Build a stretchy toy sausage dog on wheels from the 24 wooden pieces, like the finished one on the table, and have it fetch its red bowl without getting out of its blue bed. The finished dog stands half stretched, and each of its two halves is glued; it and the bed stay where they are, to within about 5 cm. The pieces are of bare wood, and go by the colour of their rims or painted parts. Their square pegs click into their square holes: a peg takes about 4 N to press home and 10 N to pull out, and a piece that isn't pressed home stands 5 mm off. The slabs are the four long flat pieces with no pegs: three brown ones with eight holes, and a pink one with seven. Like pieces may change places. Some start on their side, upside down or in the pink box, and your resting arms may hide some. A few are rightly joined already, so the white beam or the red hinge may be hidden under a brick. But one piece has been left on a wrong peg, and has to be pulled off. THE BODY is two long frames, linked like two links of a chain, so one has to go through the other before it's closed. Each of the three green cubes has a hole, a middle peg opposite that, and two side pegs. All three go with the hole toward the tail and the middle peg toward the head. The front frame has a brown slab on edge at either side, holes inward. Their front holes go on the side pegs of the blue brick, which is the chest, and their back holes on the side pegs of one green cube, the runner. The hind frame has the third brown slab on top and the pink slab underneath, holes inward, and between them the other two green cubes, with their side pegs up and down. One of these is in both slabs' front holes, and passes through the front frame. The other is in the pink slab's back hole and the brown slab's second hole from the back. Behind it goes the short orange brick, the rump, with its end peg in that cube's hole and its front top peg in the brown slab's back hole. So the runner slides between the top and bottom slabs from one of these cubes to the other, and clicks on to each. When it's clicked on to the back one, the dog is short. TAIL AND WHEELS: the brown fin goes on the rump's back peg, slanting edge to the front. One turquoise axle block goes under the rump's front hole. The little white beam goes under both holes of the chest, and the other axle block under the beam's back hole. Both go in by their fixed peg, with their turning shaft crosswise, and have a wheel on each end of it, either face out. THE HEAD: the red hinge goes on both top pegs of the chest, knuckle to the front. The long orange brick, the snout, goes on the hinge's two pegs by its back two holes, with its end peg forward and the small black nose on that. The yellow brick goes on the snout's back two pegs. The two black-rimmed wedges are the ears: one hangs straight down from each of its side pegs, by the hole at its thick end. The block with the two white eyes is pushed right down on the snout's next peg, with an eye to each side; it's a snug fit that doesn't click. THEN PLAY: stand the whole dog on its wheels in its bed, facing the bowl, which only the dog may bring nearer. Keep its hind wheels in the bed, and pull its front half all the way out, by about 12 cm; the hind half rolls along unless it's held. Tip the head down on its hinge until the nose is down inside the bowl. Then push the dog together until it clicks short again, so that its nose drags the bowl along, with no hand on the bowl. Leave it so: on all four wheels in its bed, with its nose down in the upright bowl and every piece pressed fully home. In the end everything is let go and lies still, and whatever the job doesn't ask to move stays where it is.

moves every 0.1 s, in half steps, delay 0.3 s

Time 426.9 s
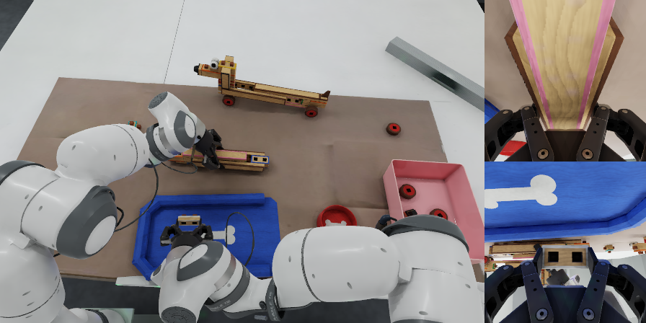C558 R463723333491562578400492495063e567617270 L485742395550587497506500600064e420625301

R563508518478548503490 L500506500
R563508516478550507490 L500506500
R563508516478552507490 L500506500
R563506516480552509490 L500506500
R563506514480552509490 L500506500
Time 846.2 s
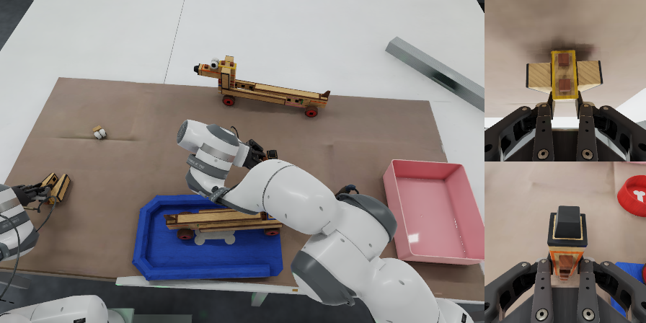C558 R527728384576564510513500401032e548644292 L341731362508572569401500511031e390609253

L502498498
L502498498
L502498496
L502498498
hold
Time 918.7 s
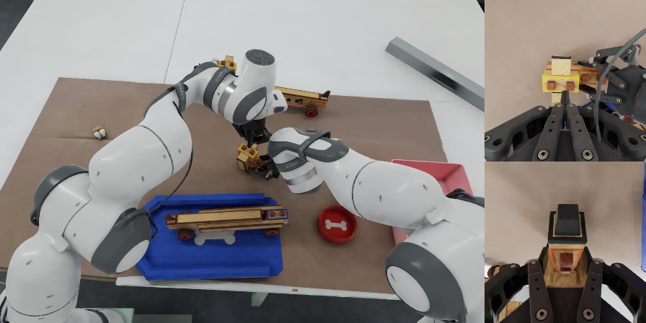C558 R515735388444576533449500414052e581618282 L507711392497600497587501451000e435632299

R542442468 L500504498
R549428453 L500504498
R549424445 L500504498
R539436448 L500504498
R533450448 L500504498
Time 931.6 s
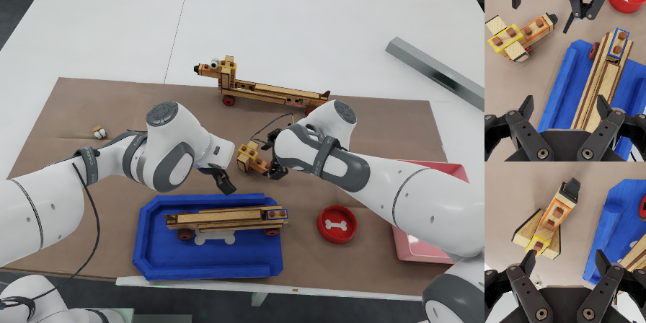C558 R518715378453588512502515401085e588611269 L491703356535593507539492408087e397609262

R502508534503462476500 L459492412515536475500
R506508530503468478500 L470492430513528477500
R502508532503468476500 L485516445511522479500
R504508532502466474500 L500534460509518481500
R508506530503470476500 L508534473507514486500
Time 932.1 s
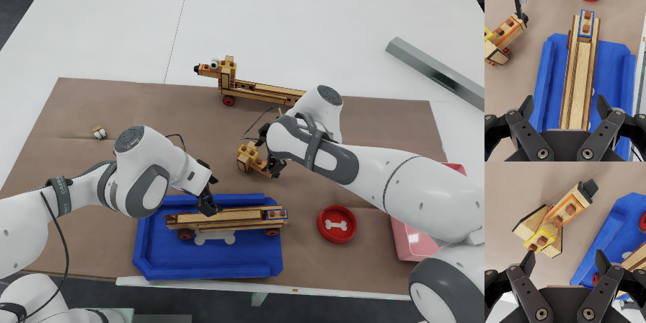C558 R515714381460591506523516404085e586613275 L485704342546589505519496402087e384610252

R506506534503468476500 L509520485505510490500
R506506538504462472500 L508500496504506494500
R504506540504458470500 L508486504502504496500
R503504544506456468500 L508482506
R503506546506456468500 L506482506
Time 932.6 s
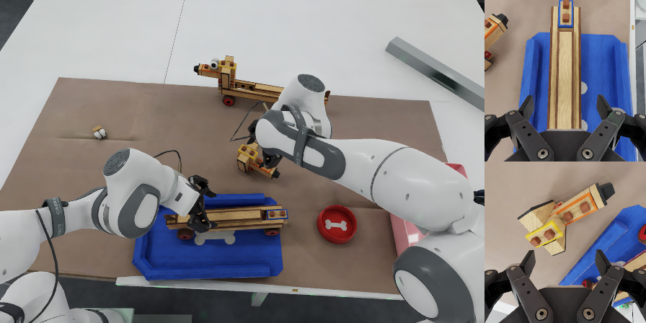C558 R511714383468595502542516411085e583616280 L483712334553585503508499400087e377611252

R503506548506454466500 L506482506
R505506548506454466500 L506482506
R507506548506458468500 L506484504
R515506543506470474500 L504488502
R520512537505480478500 L502494498
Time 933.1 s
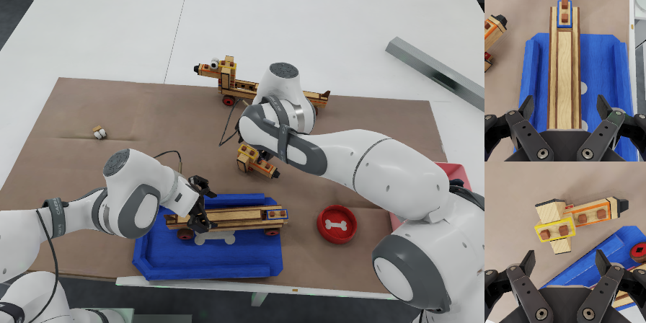C558 R507714386481598498567512427085e578621286 L483713334554584503507500400087e376611253

R528516532503484480500 L498498496
R532518528503486480500 L498500496
R532518528503488480500 L498500496
R530518526505490480500 L498500496
R529512524503494482500 L498500496
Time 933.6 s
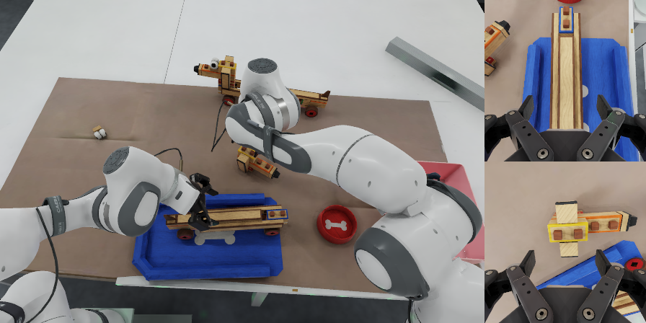C558 R504715390491600498582507443085e573626291 L484711335555584504506500400087e376611253

R531508522503496484500 L498498498
R533502522503498486500 L498498498
R537500522503500486500
R537500522503500486500
R537500522503500486500
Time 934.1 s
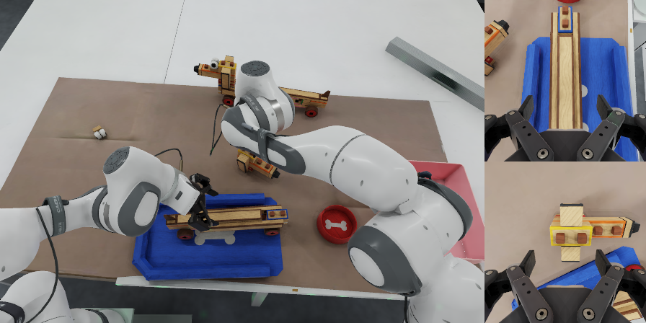C558 R503718391494600499585504448085e571628293 L484711335555584503506500400087e376611253

R531500520501502490500
R521502517502504494500
R513502511
R506502504 L496502500
L496502500
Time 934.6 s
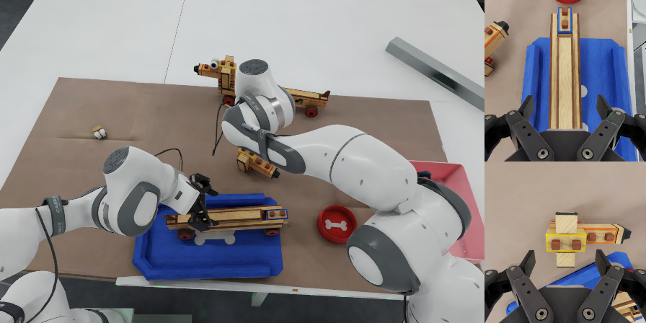C558 R506717392499600500586501449085e571628293 L484710335555583503506500400087e376611253

R498498496 L496502500
R498498496 L496502500
R498498496
R498498496
R498498496
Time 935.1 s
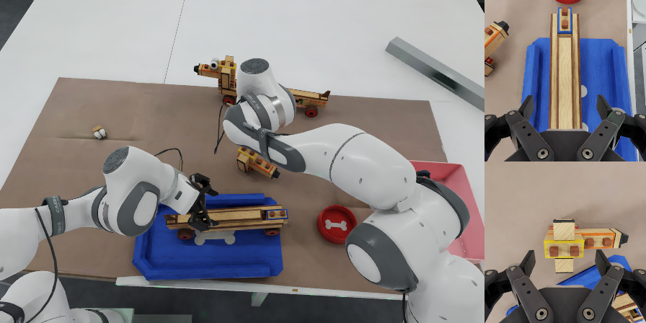C558 R508718394500600500585500448085e571629294 L484710335555583503506500400087e376611253

R498498496
R498498496
hold
hold
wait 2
R502516498 L512528501
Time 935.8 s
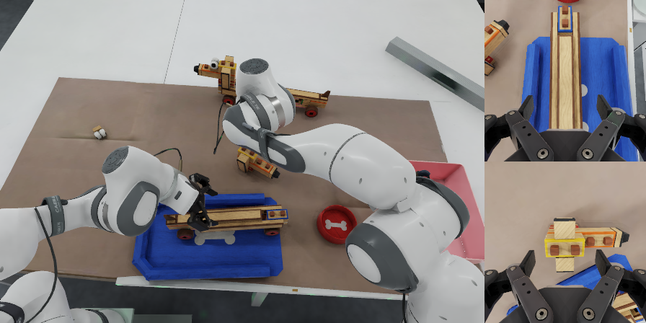C558 R507718394500600500585500448085e571629294 L484711335555584503506500400087e376611253

R502534498 L522554501
R502538498 L526558502
R502544500 L533570508
R500542502 L535570514
R500540504 L535568518
R498532504 L529554518
R498528506 L527546520
R498526506 L527538520
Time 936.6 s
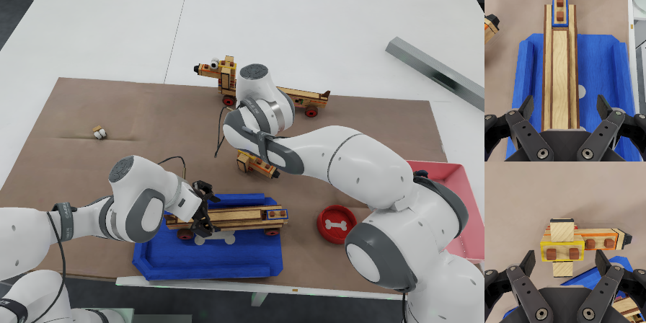C558 R508722393500600499585499448085e571629295 L486717333556583502505499400087e378611257

R498526506 L527534522
R500526504 L527532522
R500522504 L523528525
R500518504 L523526525
R500516504 L523528525
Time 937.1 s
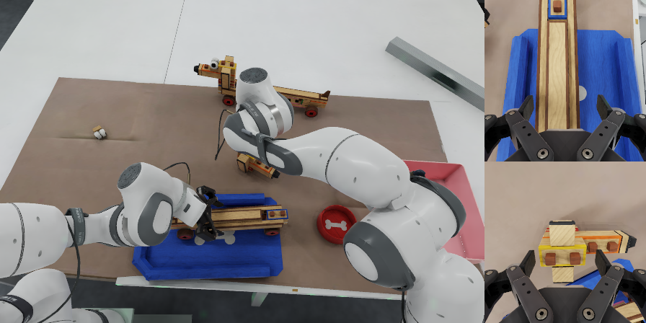C558 R508725393500600499585499448085e570630295 L488725332555583501505498400087e384610262

R498514506 L525530525
R500514506 L523528525
R500512504 L521522525504496502500
R500510502 L519518525504496502500
R502504502 L517514525504496502500
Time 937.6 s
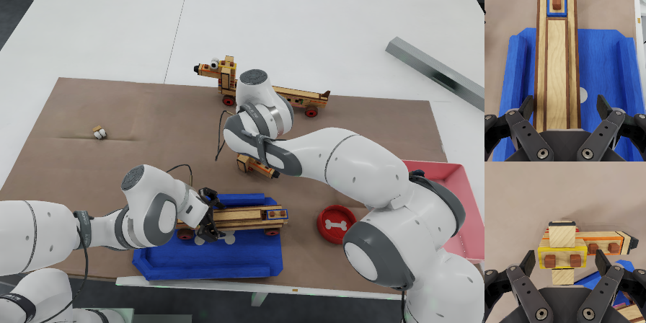C558 R508726393500600500585500448085e570630295 L489727332556583501505498400087e386610264

L515512523
R502498502500500500493 L515512523504498502492
R500498502500498500493 L513514519504498502492
R500498500500498500493 L511516513502498502493
L504514508
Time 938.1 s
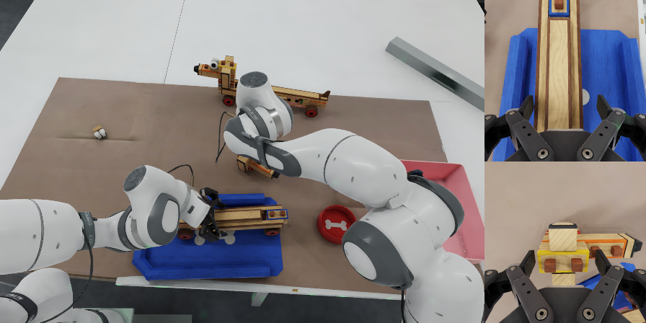C558 R508728393500600500585500448085e570630296 L490728333556583502506498400087e389609265

L502506504
L498500500
L498494498
L496492496
L498494494
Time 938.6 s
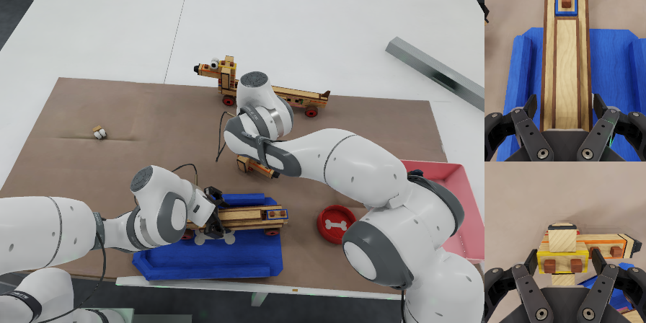C558 R508728393500600500585500448078e570630296 L492731336555584504507500400080e394609267

L498494494
R500498500500500500460 L498492494500500498460
R500498500500500500460 L498494494500502498460
R500498500500500500460 L498494494500502498460
R500498500498500500460 L496494494500500500460
R500498500498500500460 L496496494500500500460
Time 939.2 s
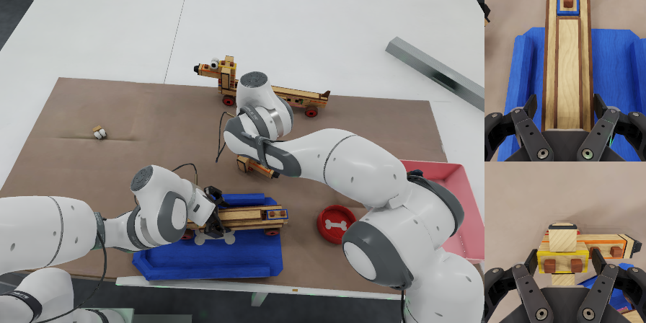C558 R508728393500600500585500448071e570630296 L492731336555584504507500400072e394609267

R500498500498500500460 L496496494500500500460
L498496496
L498496496
L500496498
L500496500
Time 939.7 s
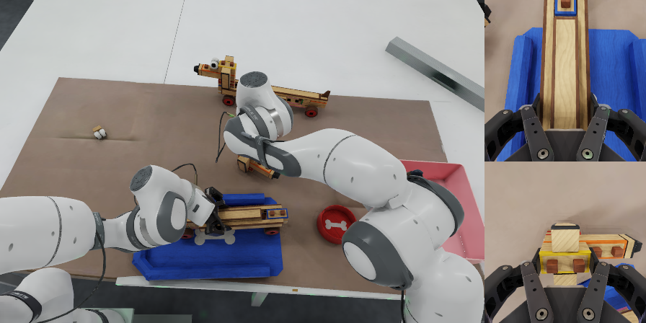C558 R508728393500600500586500448064e570630296 L492731336555583504507500400064e393609267

L502496502
R496500502 L502496502
L504496502
L504496502
L502496502
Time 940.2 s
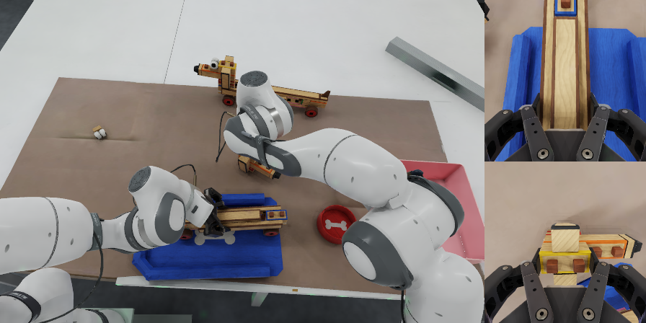C558 R508728393500600500586500448064e570630296 L491731335555583503506500400064e392609267

L502496504
L502496504
L502498504
hold
hold
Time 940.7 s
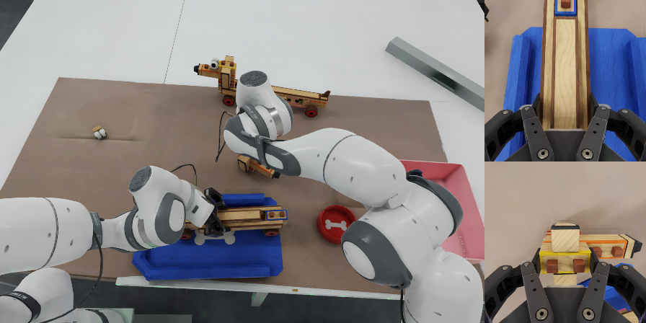C558 R508728394500600500586500448064e570631296 L491731335555584504506500400064e392609267

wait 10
R500470498
R500444498
R503418488502494496490
R509400475504488494490 L500504500
R512398465505484490490 L500504500
R519408445507478486490 L500504500
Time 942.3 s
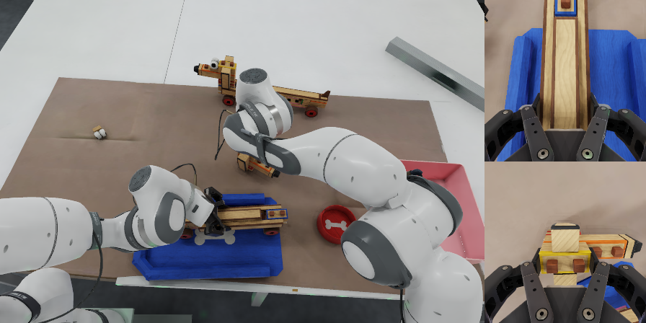C558 R507726394500600499585500448064e570631296 L491730335555583504507500400064e392609267

R526420430511476481490 L500504500
R533434420513474479490 L500506500
R543450405513474477490 L500506500
R548460397513474477490 L500506500
R554468393513474479490 L502506500
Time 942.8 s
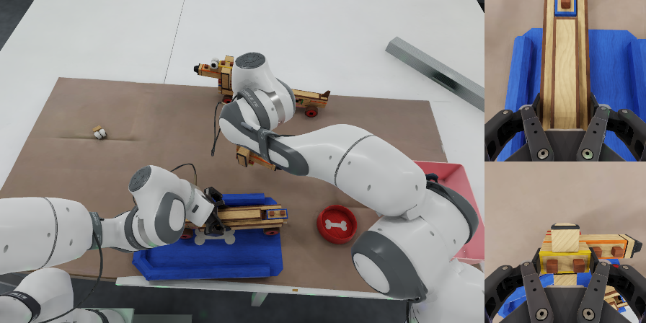C558 R506709388503600501591498458064e572625289 L491730335555583504507500400064e392609267

R556470393513476479490 L502506500
R558472392513476479490 L502506500
R556472395515474481490
R556472397515474481490
R554472397517474481490
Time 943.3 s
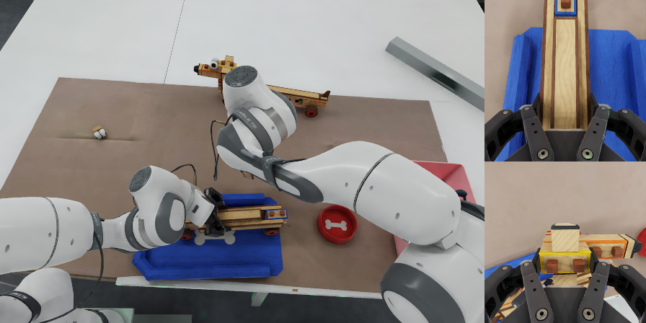C558 R509702371511599505596491472064e577616276 L492731335555583504508499400064e393609267

R554472399517474481490
R554474399517474481490
R556472401515474481490
R557474407515476483490
R550478433515480487490
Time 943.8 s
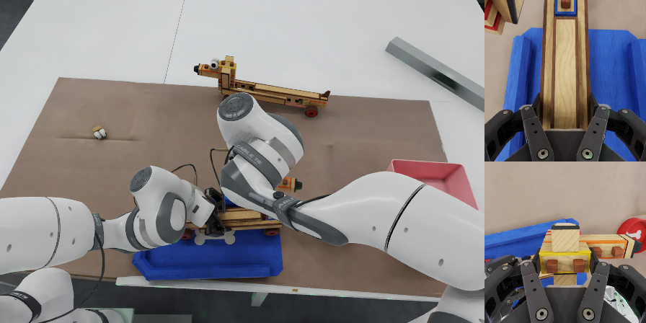C558 R513697353518598511598484486064e584610263 L492731335555583504507500400064e393609267

R549488443515482487490
R545496453515484487490
R544504457513484487490
R538504464513486487490
R535500474514488491490
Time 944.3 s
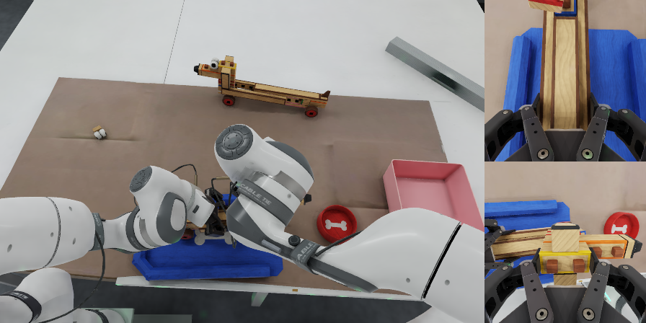C558 R517694339522596516598478497064e591608252 L492731335555583504507500400064e393609267

R531502486514490493490
R528506496512494495490
R526510502512494495490
R522514507512496497490
R520514507512496497490
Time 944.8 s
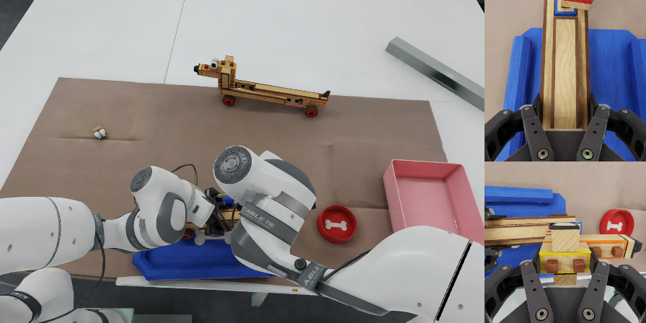C558 R519696332525595519596474503064e594607247 L492731335555583504507500400064e393609267

R521514509512496497490
R521508509512496497490
R519502509512496497490
R519498511512498497490
R519496511512498497490
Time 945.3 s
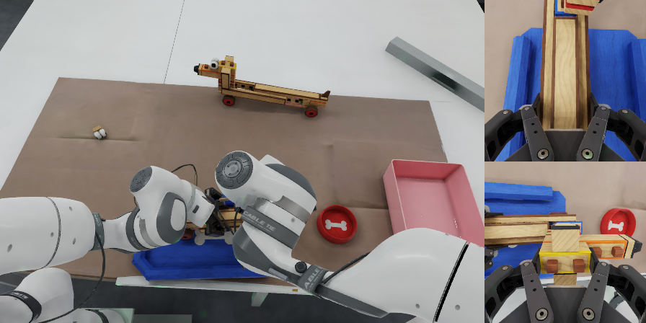C558 R520699331525595518596474504064e595607247 L492731335555583504507500400064e393609267

R519496511512498497490
R519496511512498497490
R516496507512498497490
R514496501508500500490
R508496498
